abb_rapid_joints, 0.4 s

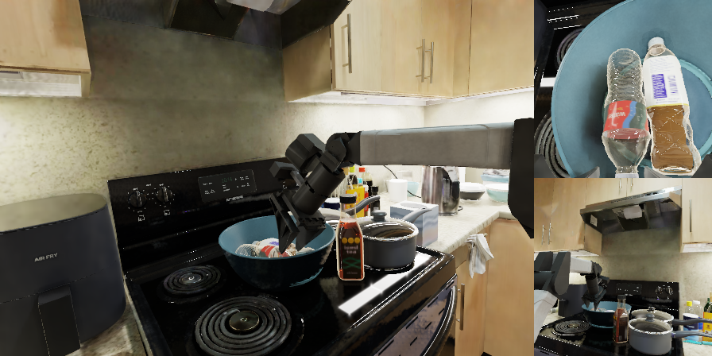R joints 12 119 120 -50 -5 15, 504 131 131, 62 21 -75, 6 -97 -22, 48. Camera 87 470 368, 81 -56 -15, -58 -81 -7
MoveAbsJ [11.9,119.3,120.4,-50.2,-4.6,14.7], vmax, fine, tool0;
g_MoveTo 47.7;

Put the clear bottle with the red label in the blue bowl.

MoveAbsJ [11.2,112.6,126.3,-57.9,-5.4,14.5], vmax, fine, tool0;
g_MoveTo 47.5;
